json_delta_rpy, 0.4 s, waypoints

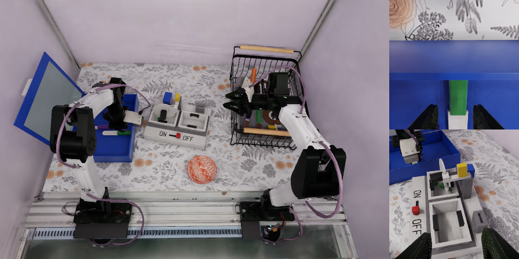R 349 -151 248, 33 85 -42, 93 -37 -1, 37. L 347 273 58, 1 0 -100, -100 0 -1, 28. Camera -165 8 937, 50 -4 -87, -2 -100 4

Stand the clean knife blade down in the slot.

{"right": {"position": {"x": -0.2, "y": -0.1, "z": -0.1}, "rotation": {"roll": 0.0, "pitch": 0.1, "yaw": -0.1}, "grip": 0.41}, "left": {"position": {"x": -3.0, "y": -0.2, "z": -27.7}, "rotation": {"roll": 0.0, "pitch": 0.9, "yaw": -0.1}, "grip": 0.29}}
